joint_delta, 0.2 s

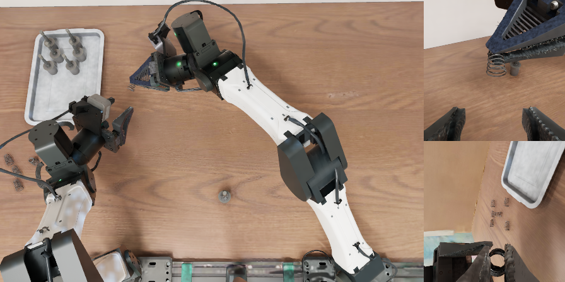R joints 38 139 120 -17 -49 48, 415 226 178, -4 92 -39, 26 -36 -89, 14. L joints 23 78 27 27 49 17, 354 265 161, 85 -45 -28, -47 -88 2, 42. Camera 28 39 888, 32 2 -95, 0 -100 -2

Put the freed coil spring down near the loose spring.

R500500500500500500486 L499500506503498498501
